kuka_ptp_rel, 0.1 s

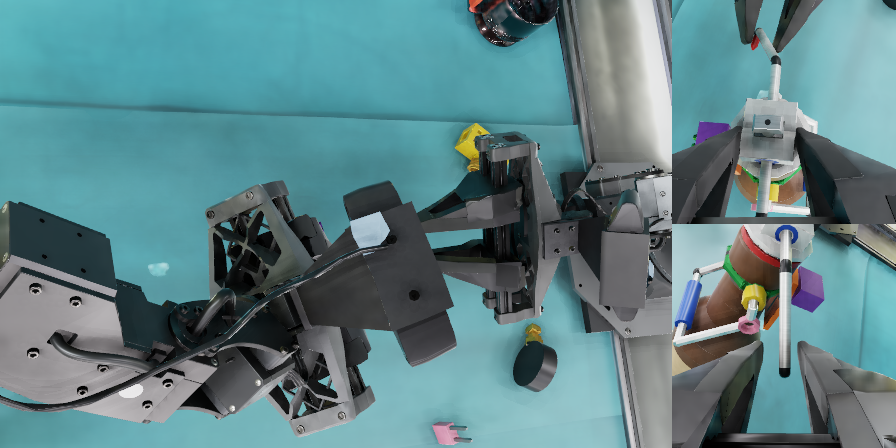R joints -3 -17 63 -13 -29 -20, -16 -94 162, -9 95 -30, 86 23 46, 17. L joints -16 0 20 51 35 -70, -49 -12 197, 25 -73 -64, -95 -32 0, 28. Camera -114 199 696, 19 -38 -90, -9 -92 37

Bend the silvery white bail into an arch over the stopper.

R: GRIP(17.5)
L: GRIP(0.0)
